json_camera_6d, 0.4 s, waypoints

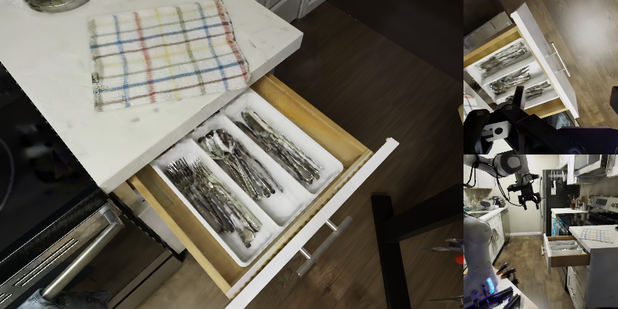R 332 -56 225, -23 41 88, 22 90 -36, 87. Camera 429, 0 -45 -89
{"arm": {"position": [0.332, -0.056, 0.225], "rotation": [0.948, -0.116, 0.296, 0.224, 0.904, -0.364], "gripper": 0.087}}

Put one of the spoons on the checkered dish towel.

{"arm": {"position": [0.304, -0.053, 0.255], "rotation": [0.972, -0.016, 0.234, 0.108, 0.916, -0.387], "gripper": 0.044}}
